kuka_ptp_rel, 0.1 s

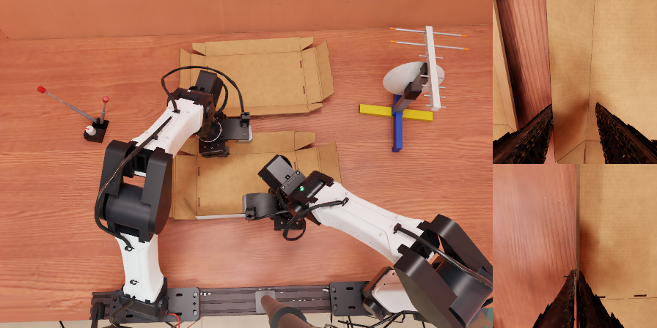R joints 42 91 48 -37 -9 -48, 201 -36 44, 4 25 -97, 100 2 5, 2. L joints -17 122 85 -48 12 70, 388 92 31, 2 -24 -97, -100 -3 -2, 55. Camera 38 30 885, 33 0 -95, -3 -100 -1

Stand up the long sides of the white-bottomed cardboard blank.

R: PTP_REL {A1 -0.14, A2 0.16, A3 0.17, A4 -0.07, A5 -0.11, A6 -0.22}
R: GRIP(0.0)
L: PTP_REL {A1 -0.10, A2 -1.09, A3 -0.83, A4 -0.06, A5 0.01, A6 -0.20}
L: GRIP(36.3)
